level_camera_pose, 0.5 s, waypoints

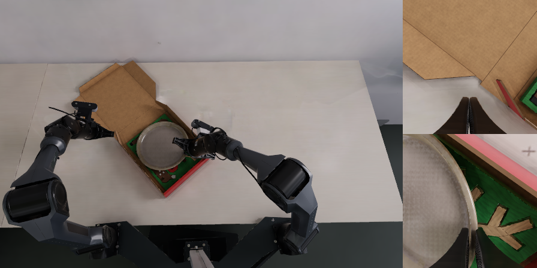R -52 910 292, -44 89 14, 86 46 -24, 6. L -372 860 356, 7 93 36, 98 0 -18, 0. Camera 956, 0 93 37, 100 0 0
R487728323456589514586546476006 L407715339507593536598500482000

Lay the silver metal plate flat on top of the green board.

R488731321459590511587543475004
